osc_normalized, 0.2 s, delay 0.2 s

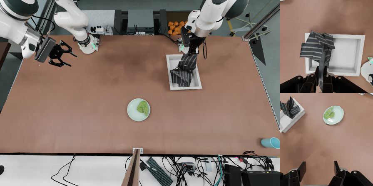R 452 -376 450, 0 52 -86, 77 -55 -33, 63. L 340 357 381, 1 4 -100, -100 -8 -1, 12. Camera 859 32 1055, -33 -1 -95, -1 100 -1

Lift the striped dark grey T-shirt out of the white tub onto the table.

[-0.042, 0.090, -0.013, 0.066, -0.065, 0.091, -0.41, -0.001, -0.085, 0.161, 0.005, -0.001, -0.005, 1.00]
